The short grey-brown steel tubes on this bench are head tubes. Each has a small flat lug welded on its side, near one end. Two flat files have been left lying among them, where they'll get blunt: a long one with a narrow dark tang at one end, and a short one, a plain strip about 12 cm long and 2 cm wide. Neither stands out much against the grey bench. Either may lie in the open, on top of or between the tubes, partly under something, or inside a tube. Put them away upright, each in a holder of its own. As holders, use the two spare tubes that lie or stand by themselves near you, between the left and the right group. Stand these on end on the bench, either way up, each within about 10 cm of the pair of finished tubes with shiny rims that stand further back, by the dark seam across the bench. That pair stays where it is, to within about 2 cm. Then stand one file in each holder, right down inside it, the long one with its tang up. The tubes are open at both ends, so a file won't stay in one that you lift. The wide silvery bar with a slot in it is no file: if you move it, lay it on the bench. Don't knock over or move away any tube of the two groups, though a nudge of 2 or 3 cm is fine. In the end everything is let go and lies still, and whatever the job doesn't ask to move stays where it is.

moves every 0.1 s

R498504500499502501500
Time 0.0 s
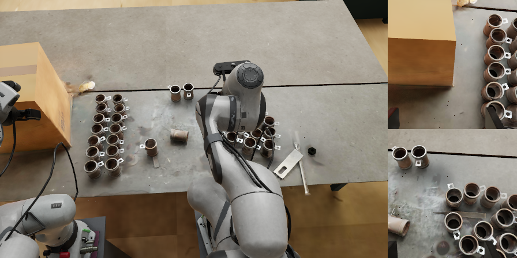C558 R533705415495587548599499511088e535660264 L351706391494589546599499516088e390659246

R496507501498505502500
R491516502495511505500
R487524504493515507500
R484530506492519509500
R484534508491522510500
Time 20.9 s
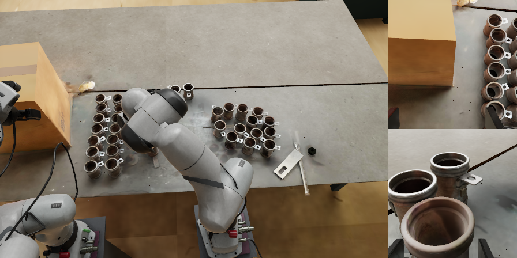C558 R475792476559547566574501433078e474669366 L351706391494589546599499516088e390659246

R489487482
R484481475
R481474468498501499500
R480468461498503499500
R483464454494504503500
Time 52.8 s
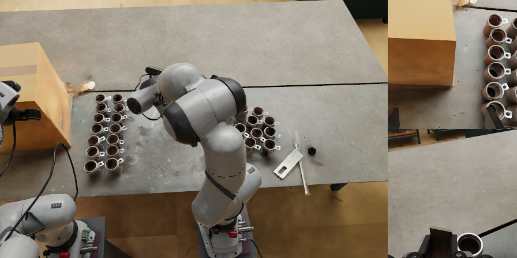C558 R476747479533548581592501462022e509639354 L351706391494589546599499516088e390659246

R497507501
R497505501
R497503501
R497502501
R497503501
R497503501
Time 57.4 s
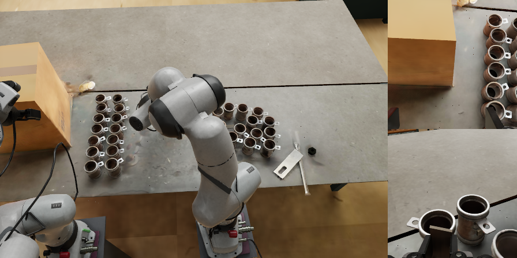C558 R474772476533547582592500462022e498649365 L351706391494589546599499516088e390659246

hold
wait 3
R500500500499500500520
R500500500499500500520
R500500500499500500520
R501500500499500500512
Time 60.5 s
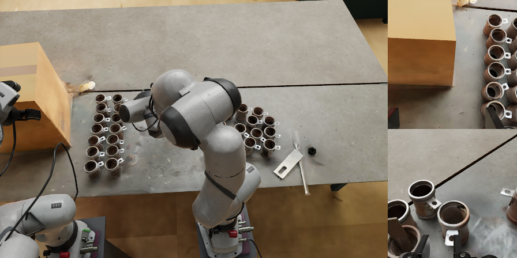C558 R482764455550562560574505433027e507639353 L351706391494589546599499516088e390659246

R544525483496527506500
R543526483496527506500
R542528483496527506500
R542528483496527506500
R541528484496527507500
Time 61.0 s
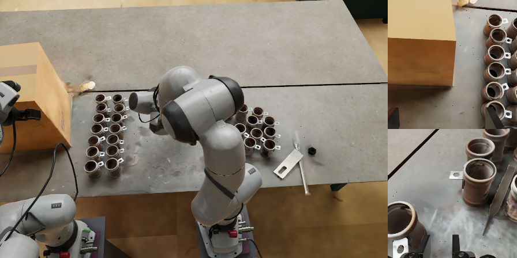C558 R496772449558572539551505414026e509640356 L351706391494589546599499516088e390659246

R539528485496527507500
R535526487497524506500
R527522490498520505500
R521520492498517504500
R517517493498514503500
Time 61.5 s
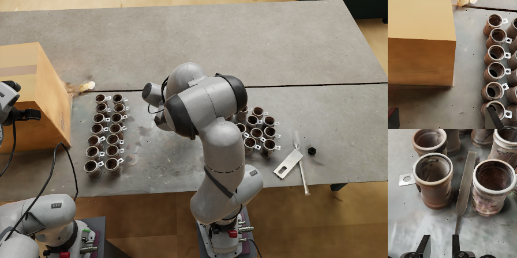C558 R509780444559579516524502403026e511641360 L351706391494589546599499516088e390659246

R515516494499512502500
R513514496499510501500
R512513497499509501500
R509511498499508501500
R509510498499507500500
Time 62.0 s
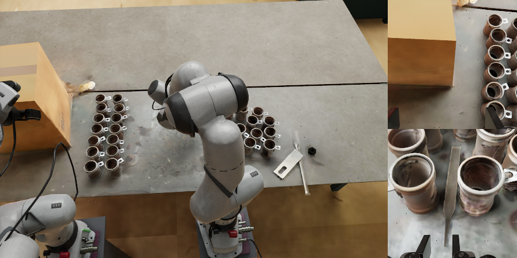C558 R512783442557582509514501401026e511642362 L351706391494589546599499516088e390659246

R509510498499507500500
R510510498499507500500
R509510498499506500500
R507508499499504499500
R505507500499503499500
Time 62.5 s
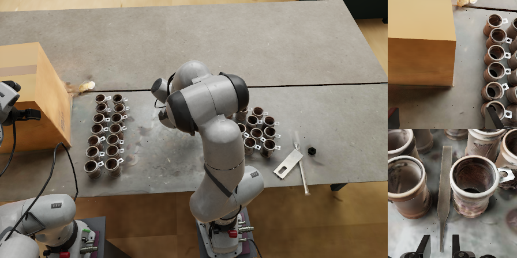C558 R514784441556583505509500400026e512643363 L351706391494589546599499516088e390659246

R503506500
R503505501
R503505501
R503505501
R502503500
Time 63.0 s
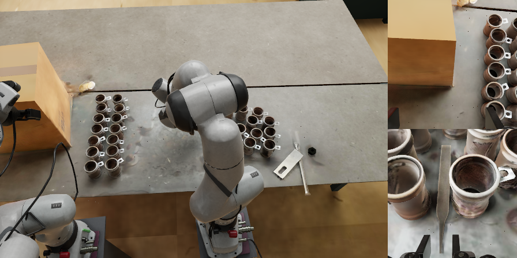C558 R515786441556583504507499400026e511643364 L351706391494589546599499516088e390659246

hold
hold
hold
R500498499
R500498499
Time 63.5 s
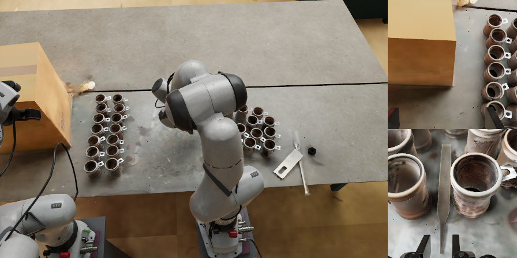C558 R515786442557582503507499400026e511644365 L351706391494589546599499516088e390659246

R501498499
R501498498
R501498498
R501498498
R501498499
R501498499
hold
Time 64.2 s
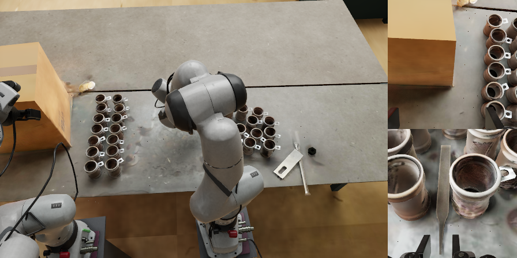C558 R515786441557582503507499400026e511644365 L351706391494589546599499516088e390659246

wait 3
R503502500
R506506501
R513514503
R517521504
R516522504
R513526505501499501500
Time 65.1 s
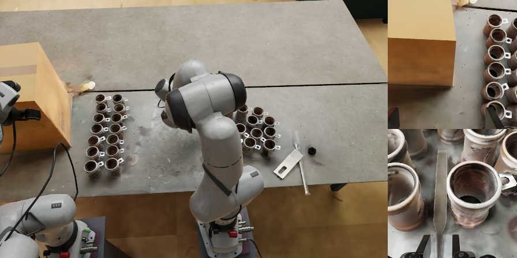C558 R519788441558581501505498400026e511644366 L351706391494589546599499516088e390659246

R510526506
R508525506
R506524506501498502500
R504522506501498502500
R503520507502498502500
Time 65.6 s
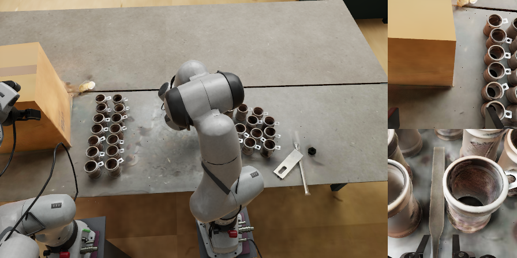C558 R522793441558581500504498400026e510647369 L351706391494589546599499516088e390659246

R502518508502497502500
R501517508502497502500
R500517507501497502500
R500517507501498502500
R500516507501498502500
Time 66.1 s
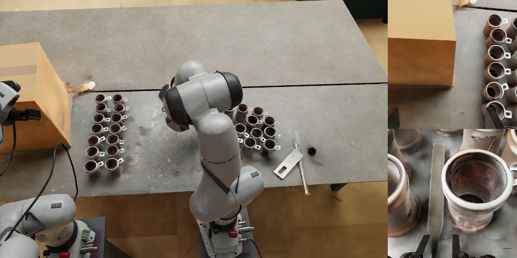C558 R523795441558581501504498400026e509648371 L351706391494589546599499516088e390659246

R500515508502498502500
R500513508502498502500
R500512508502497502500
R500511507501497502500
R500511507501497502500
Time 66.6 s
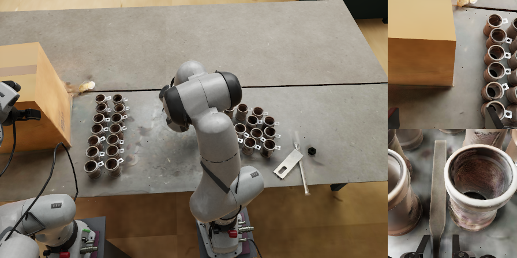C558 R522797442558581502505499400026e509649372 L351706391494589546599499516088e390659246

R501510505
R501507504
R500504502
R499504500
R499504499
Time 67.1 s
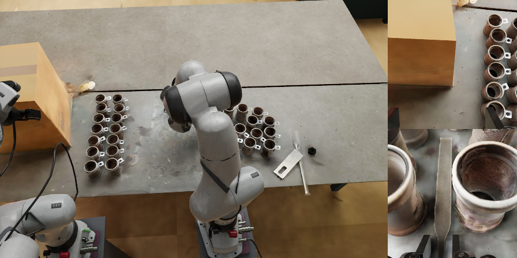C558 R523798443557582503506500400026e509649373 L351706391494589546599499516088e390659246

R499504499
R499504499
R499504499
R499504499
R499504499
R499504499
R499504499
R498502499
R498500499
R498500499500500500495
R498500499500500500495
R498500499500500500475
R498500498500500500479
R498499498500500500482
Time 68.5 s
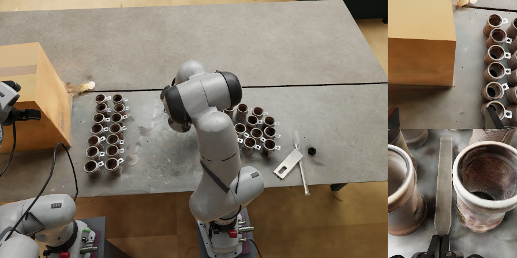C558 R523798443557582503506500400006e509649373 L351706391494589546599499516088e390659246

R498499498500500500493
R498499498500500500494
R498499498500500500494
R498499498
R498499498
R498499498
R499499498
R496497498
R494494499
R488488499
R482482500
R473477499
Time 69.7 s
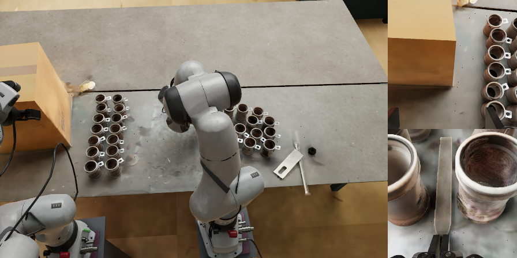C558 R520798443557582504507500400006e508649372 L351706391494589546599499516088e390659246

R467472499
R461470497499502498494
R458470496499502498494
R467474495499503498494
R468476495498503498494
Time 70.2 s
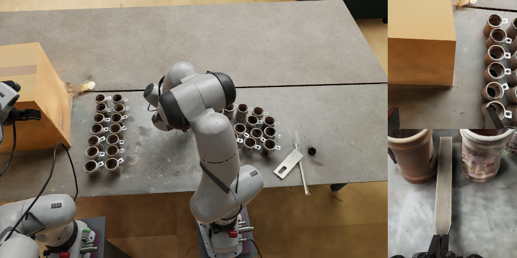C558 R503794443555583506508501400006e505649370 L351706391494589546599499516088e390659246

R467476495498503497494
R473478496498503497494
R471471496498502497494
R469464496498502497494
R474450496498503498494
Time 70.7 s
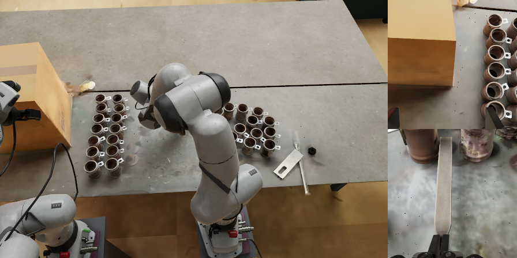C558 R490788442556583506508501400006e502649367 L351706391494589546599499516088e390659246

R478436496498503498494
R487436496498502498494
R494441494497501499494
R500458492497501499494
R503472491496501499494
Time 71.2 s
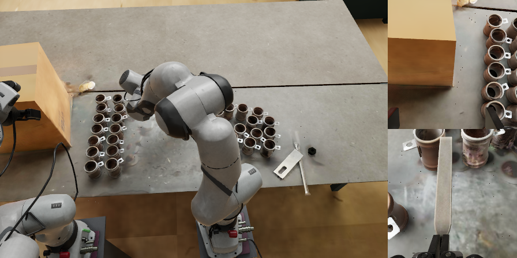C558 R484773444556583507506504400006e503645362 L351706391494589546599499516088e390659246

R505482491496501499494
R505486490495500498494
R505486490495500498494
R504487491495501499494
R502487493497501499494
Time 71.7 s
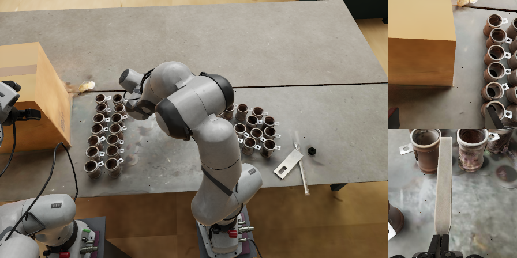C558 R485772442557582504506501400006e504644361 L351706391494589546599499516088e390659246

R501489497
R501492499
R501497500
hold
R502502501
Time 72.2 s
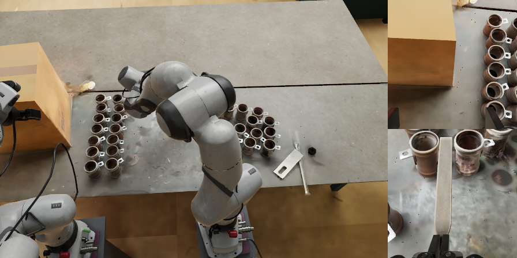C558 R485769441557582503506500400006e504643360 L351706391494589546599499516088e390659246

R501503501
R501503500
R500503500
R500503500
R500503500
R500503500
R500502500
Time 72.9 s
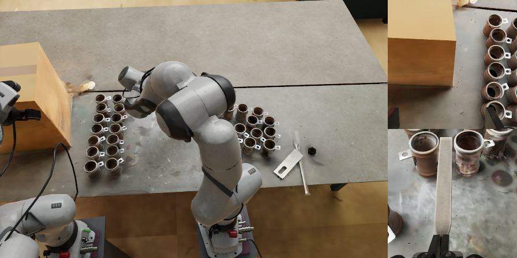C558 R485769441558582503505500400006e504643360 L351706391494589546599499516088e390659246

hold
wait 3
R500498502499498503494
R500496504498497505494
R501490508495494511494
R502483511492491516494
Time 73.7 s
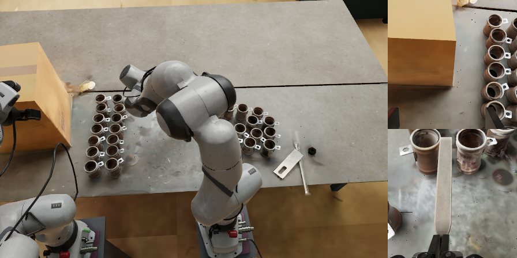C558 R485769442554584501509496400006e505643360 L351706391494589546599499516088e390659246

R504476514490489520494
R507471514490487523494
R507470514490486524494
R506471512490486524494
R505473511490486523494
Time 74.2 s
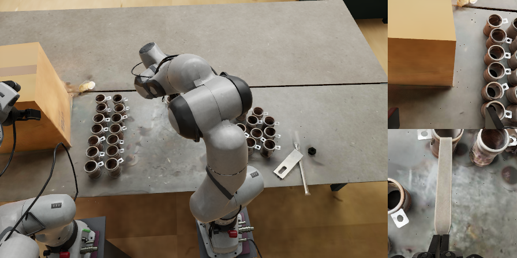C558 R487760447529595492526484405006e514639357 L351706391494589546599499516088e390659246

R503474512490486523494
R502474515490486522494
R503473516490486522494
R504472514489486521494
R504472514488486521494
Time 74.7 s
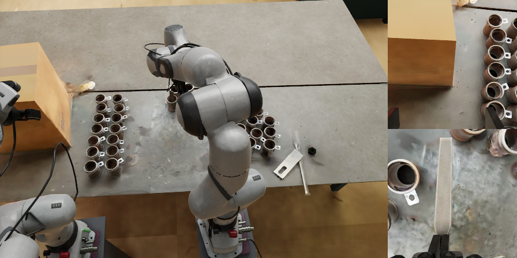C558 R488751451503598482547483413006e519639357 L351706391494589546599499516088e390659246

R504473515487486521494
R504475518487486521494
R504477520487486521494
R504477521487486521494
R504477521487487521494
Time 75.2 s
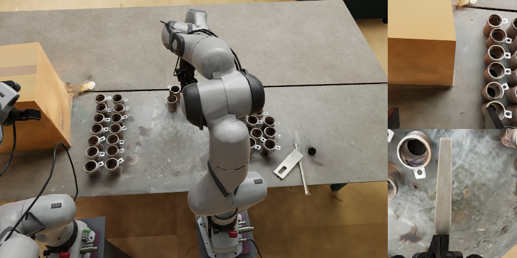C558 R490741455481592466565486426006e522642366 L351706391494589546599499516088e390659246

R504477522487487521494
R504477522486487521494
R504477523486486522494
R504480524487487521494
R505483524488487520494
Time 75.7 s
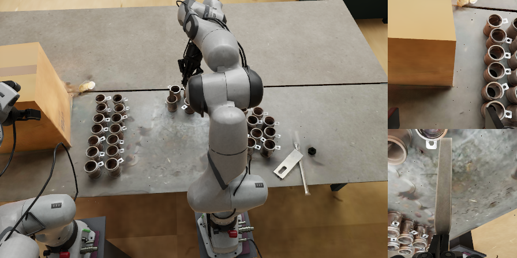C558 R491733459466579449578493438006e524652379 L351706391494589546599499516088e390659246

R505494522491491515494
R505502519493494510494
R505507515495496507494
R504506511496497505494
R503504509498499503494
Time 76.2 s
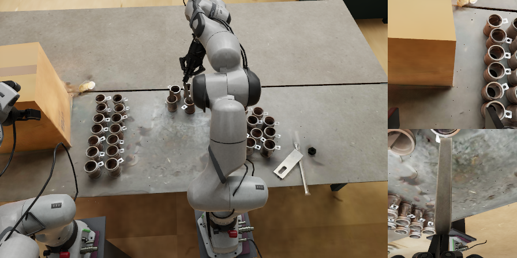C558 R491735463461569439584500446006e527665391 L351706391494589546599499516088e390659246

R504503507
R505503506
R505502505
R505501504
R505500504
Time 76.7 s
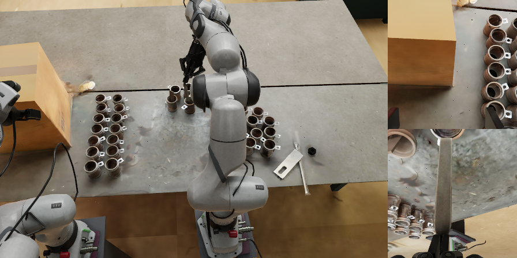C558 R491736464461569438585501447006e527667393 L351706391494589546599499516088e390659246

R504499504
R504498504
R504498504
R504498504
R503499502
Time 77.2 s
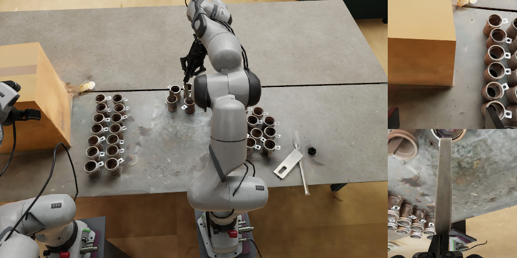C558 R492736465460568439585502447006e528667393 L351706391494589546599499516088e390659246

hold
hold
hold
hold
hold
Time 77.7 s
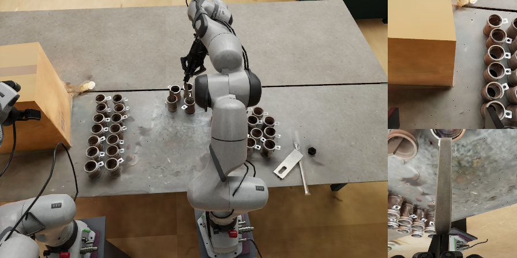C558 R492736465460568439584501446006e528668394 L351706391494589546599499516088e390659246

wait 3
R502503500
R502505500
R502511501
R502517503
R503523504
R503527506
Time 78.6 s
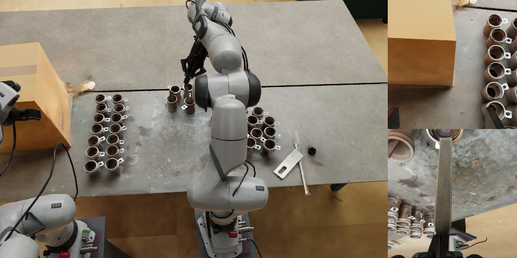C558 R492738465460567437584500446006e528669395 L351706391494589546599499516088e390659246

R503531508
R503532509
R503533510503499500494
R504534510503499500494
R504533509504499500494
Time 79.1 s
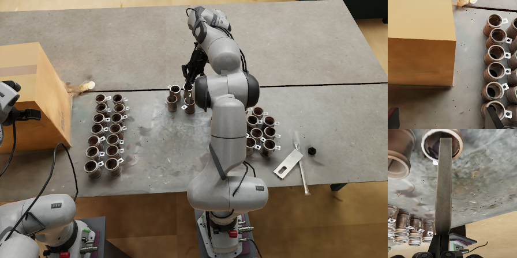C558 R493749466460566436584498446006e528674397 L351706391494589546599499516088e390659246

R504532509504499501494
R504527508504499501494
R504523506504499501494
R504518506504499500494
R504514505504499500494
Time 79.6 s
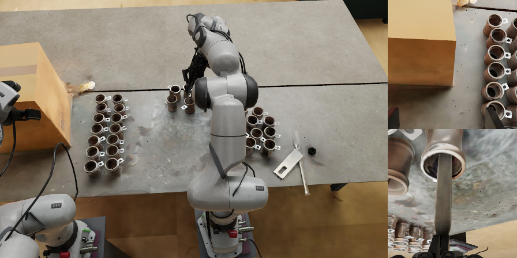C558 R493757466460566436584498446006e528677399 L351706391494589546599499516088e390659246

R504510505504499500494
R504508504504499500494
R504507504504499500494
R503506504504499500494
R503506504504499500536
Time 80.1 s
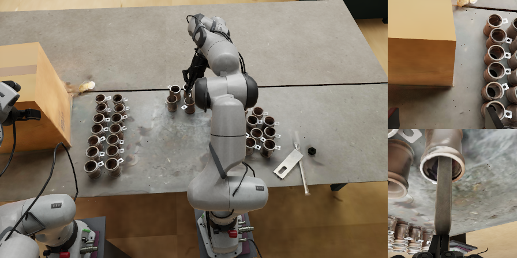C558 R493757467460566436584498446006e528677399 L351706391494589546599499516088e390659246

R503506504504499500536
R503505502503499500534
R502504500502500500524
R501503499501500500514
R500501498
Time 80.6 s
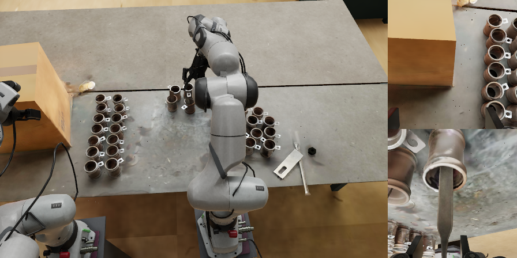C558 R494759468460568438584501446042e528677399 L351706391494589546599499516088e390659246

R499499497
R499497498
R499497498
R500497499
hold
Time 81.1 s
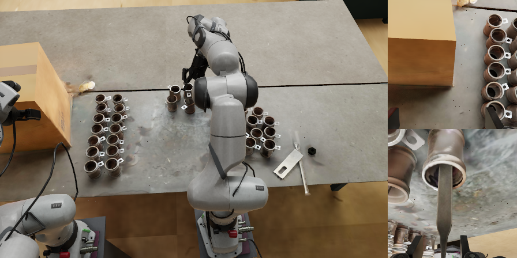C558 R494759468461568438584500446042e528676399 L351706391494589546599499516088e390659246

hold
hold
R501498503
R502494505
R506486510
R509478515
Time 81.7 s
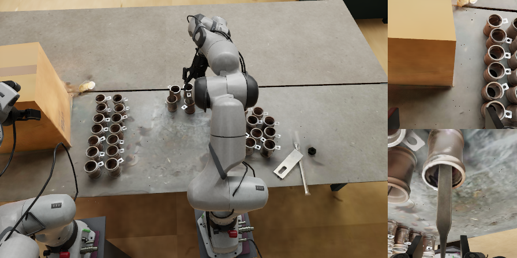C558 R495758468461569439584501446042e528677399 L351706391494589546599499516088e390659246

R512467519
R514461522
R513462523
R510473519497500500500
R509474517499502501500
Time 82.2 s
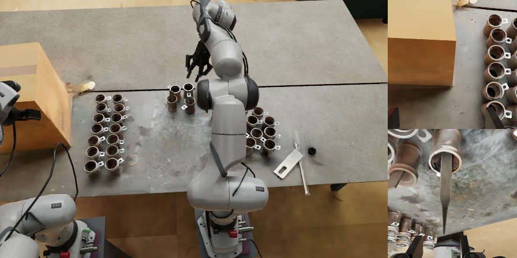C558 R499744474462570439585501447042e530683402 L351706391494589546599499516088e390659246

R506486512499503502500
R505492507499503502500e508547513
R503496503498502502500e506538509
R502500500
R501502499
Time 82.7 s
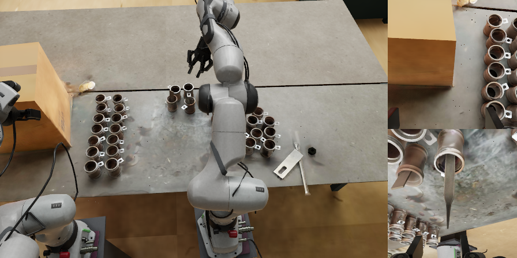C558 R500740477460570441584502446042e532693405 L351706391494589546599499516088e390659246

R500501498
hold
R501498503
R501494505
R502490506503501501500
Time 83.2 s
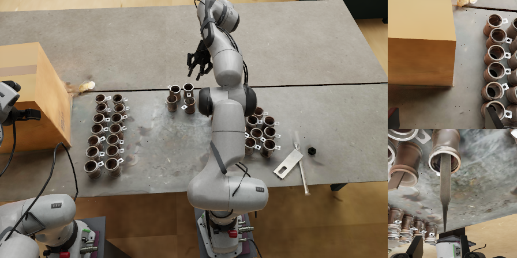C558 R500742476460568438584500446042e532698406 L351706391494589546599499516088e390659246

R501489505503500501500
R500492503
R499497501
hold
R500503499
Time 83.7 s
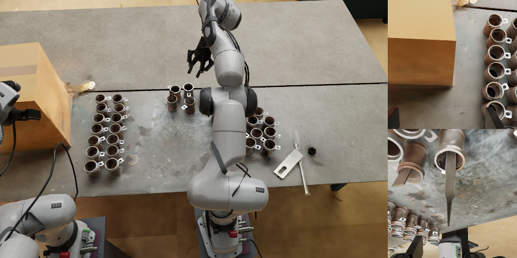C558 R500739477459569440584503445042e532699406 L351706391494589546599499516088e390659246

R501503499
R501503499
R501502499
hold
hold
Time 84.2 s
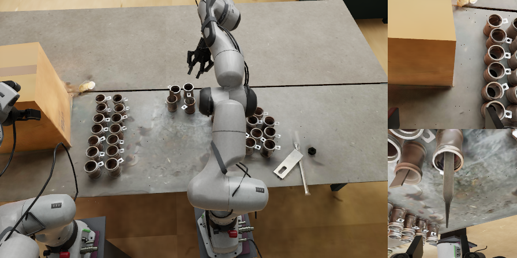C558 R500740477460569440584502446042e532699406 L351706391494589546599499516088e390659246

hold
hold
hold
R500498501
hold
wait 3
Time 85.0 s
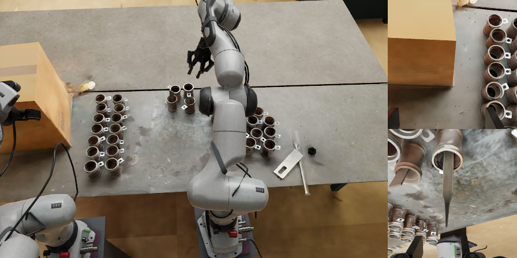C558 R500740477460569440584502446042e532698406 L351706391494589546599499516088e390659246

hold
hold
hold
hold
hold
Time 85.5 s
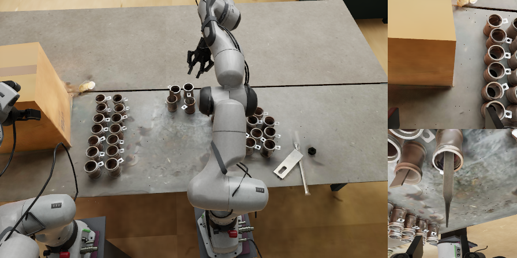C558 R500740477459569440584502445042e532698406 L351706391494589546599499516088e390659246

hold
hold
hold
hold
hold
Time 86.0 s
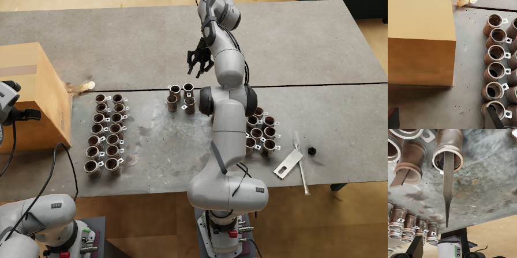C558 R500740477459569440584502445042e532698406 L351706391494589546599499516088e390659246

done
